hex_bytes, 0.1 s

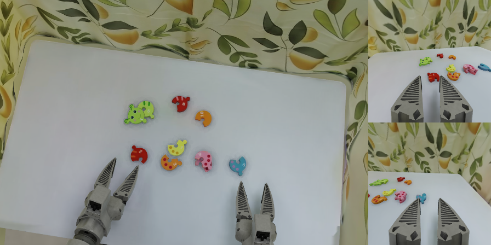R 192 1173 139, 7 51 86, 100 0 -8, 59. L -171 1181 200, 28 51 81, 94 -1 -33, 59. Camera 1247, 0 96 27, 100 0 0

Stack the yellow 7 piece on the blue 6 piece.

7CC84D7758078097FB7DF8298908657EE7EA80E772
